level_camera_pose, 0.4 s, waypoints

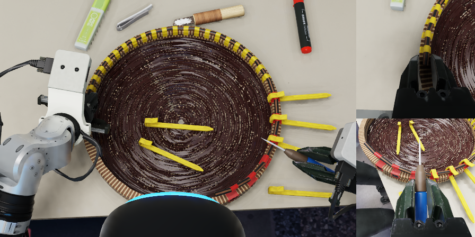R 172 759 231, -80 47 38, 42 -1 91, 13. L -152 817 355, 13 68 73, 98 0 -18, 14. Camera 864, -1 93 36, 100 1 0
R543690308420547538542499591013 L462704339513568573598500482014

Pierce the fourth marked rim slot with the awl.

R533691317422551536542502591000 L462704339513567573598500482000
